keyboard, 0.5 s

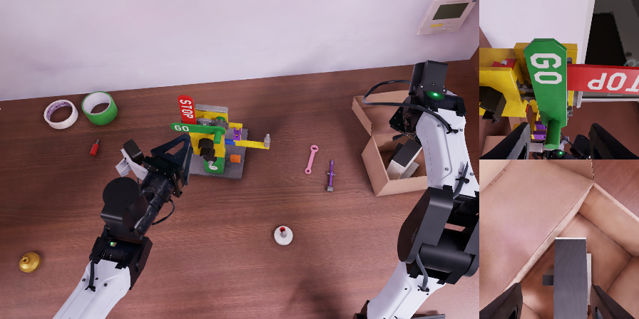R 405 750 472, 37 86 35, 74 -4 -68, 47. L -120 629 365, 45 4 89, 3 -100 2, 40. Camera 919, -2 88 47, 100 2 0

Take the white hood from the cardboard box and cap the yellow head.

R> a1 r1 x1
